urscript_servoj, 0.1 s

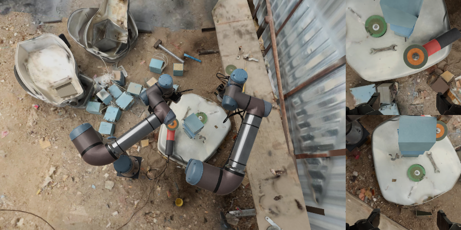R joints 77 -97 82 -75 -90 32, 446 -279 424, -1 0 -100, 71 71 -1, 88. L joints 45 -93 93 -90 -91 -106, 424 72 328, 0 0 -100, -88 48 0, 87. Camera -58 -27 1615, 30 4 -95, 13 -99 0
servoj([1.3386, -1.6912, 1.4360, -1.3061, -1.5659, 0.5623]) # right
rq_move(0) # right
servoj([0.7818, -1.6312, 1.6262, -1.5644, -1.5801, -1.8428]) # left
rq_move(1) # left

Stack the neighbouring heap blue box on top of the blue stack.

rq_move(1) # right
servoj([0.8045, -1.6415, 1.6357, -1.5647, -1.5776, -1.8368]) # left
rq_move(0) # left
